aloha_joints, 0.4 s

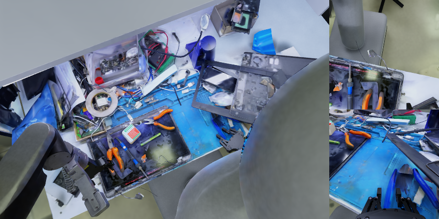R joints -46 55 -47 -119 8 -21 -43, 159 -138 14, 84 35 -41, 38 -92 0, 28. L joints -110 79 131 -118 3 -39 -77, 209 313 98, -31 -7 -95, -24 97 1, 67. Camera 129 123 819, 26 -12 -96, -43 -90 0
[-1.924, 1.387, 2.290, -2.065, 0.052, -0.680, -1.347, 0.97, -0.806, 0.968, -0.829, -2.075, 0.141, -0.368, -0.754, 0.41]

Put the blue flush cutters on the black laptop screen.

[-1.924, 1.387, 2.290, -2.065, 0.052, -0.680, -1.347, 0.98, -0.802, 0.960, -0.830, -2.068, 0.140, -0.368, -0.752, 0.00]
